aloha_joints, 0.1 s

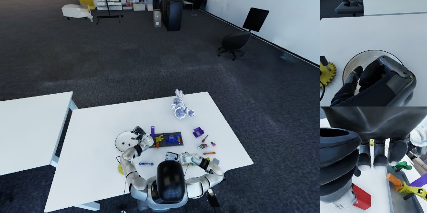R joints -33 -66 46 -31 -71 -34 3, 230 -50 37, 42 3 -91, 13 -99 3, 31, tips 5 -75 136, 5 -119 134, 13 -77 86, 27 -80 86, 39 -82 70. L joints -68 40 -80 14 86 20 -84, 378 225 117, -10 90 -41, 99 10 -2, 41, tips 6 66 136, 2 121 134, 10 78 85, 25 81 82, 38 84 71. Camera -129 50 1011, 66 -4 -75, -4 -100 2
[-1.179, 0.697, -1.388, 0.244, 1.494, 0.353, -1.472, 0.50, 0.006, 0.066, 0.136, 0.002, 0.121, 0.134, 0.010, 0.078, 0.085, 0.025, 0.081, 0.082, 0.038, 0.084, 0.071, -0.582, -1.160, 0.808, -0.535, -1.232, -0.601, 0.058, 0.36, 0.005, -0.075, 0.136, 0.005, -0.119, 0.134, 0.013, -0.077, 0.086, 0.027, -0.080, 0.086, 0.039, -0.082, 0.070]

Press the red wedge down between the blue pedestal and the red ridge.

[-1.179, 0.697, -1.388, 0.244, 1.494, 0.353, -1.472, 0.55, 0.006, 0.067, 0.136, 0.002, 0.120, 0.134, 0.010, 0.078, 0.085, 0.025, 0.081, 0.082, 0.038, 0.084, 0.071, -0.565, -1.150, 0.813, -0.515, -1.253, -0.597, 0.041, 0.40, 0.005, -0.075, 0.136, 0.005, -0.119, 0.134, 0.013, -0.077, 0.086, 0.028, -0.080, 0.086, 0.039, -0.082, 0.070]
